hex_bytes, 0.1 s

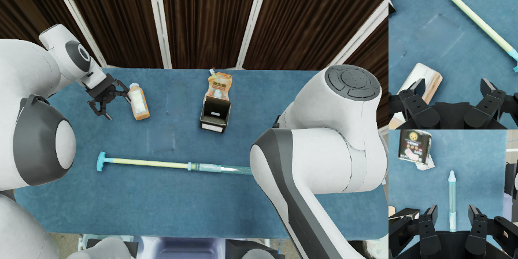R 211 581 167, 1 100 -1, -9 -1 -100, 48. L -290 763 385, 37 87 -33, -70 2 -72, 85. Camera 871, -1 93 37, 100 1 0

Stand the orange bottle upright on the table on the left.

8248037D080380A7F36FE7C978B7CB7C47F786E000
